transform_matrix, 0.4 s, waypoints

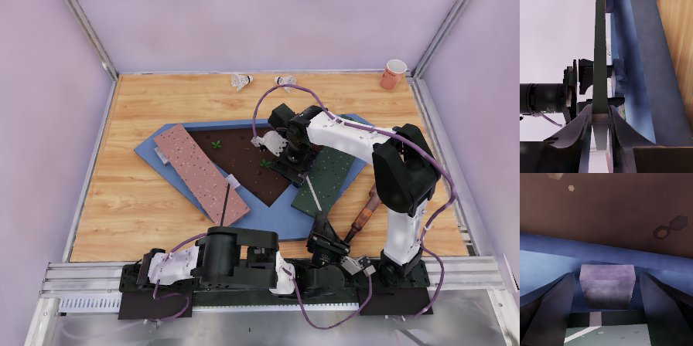R 280 -86 50, 4 7 -100, 86 -51 0, 62. L 136 -131 77, 91 -41 -8, -7 4 -100, 13. Camera -122 44 838, 46 -1 -89, -2 -100 0
right matrix: 0.504 0.863 0.040 0.280 0.860 -0.506 0.069 -0.086 0.080 -0.001 -0.997 0.050; gripper: 0.062
left matrix: -0.413 -0.066 0.908 0.136 -0.911 0.038 -0.411 -0.131 -0.007 -0.997 -0.076 0.077; gripper: 0.013

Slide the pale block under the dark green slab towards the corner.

right matrix: 0.504 0.863 0.041 0.280 0.860 -0.505 0.070 -0.086 0.081 0.000 -0.997 0.050; gripper: 0.032
left gripper: 0.000
